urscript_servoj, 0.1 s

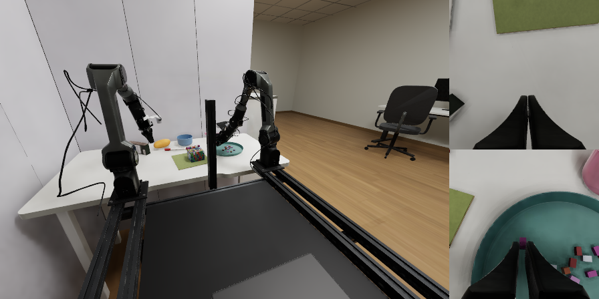R joints 21 103 -30 -4 -21 1, 338 -169 53, 59 27 -76, 40 -92 -2, 6. L joints -4 102 -66 -16 61 89, 315 217 136, -1 -25 -97, -100 -5 3, 0. Camera -613 165 442, 85 -34 -39, -37 -93 0
servoj([0.3599, 1.8000, -0.5302, -0.0785, -0.3601, 0.0259]) # right
rq_move(239) # right
servoj([-0.0716, 1.7767, -1.1580, -0.2729, 1.0631, 1.5497]) # left
rq_move(255) # left

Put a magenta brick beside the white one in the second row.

servoj([0.4405, 1.6258, -0.6097, -0.3442, -0.0597, 0.1973]) # right
rq_move(247) # right
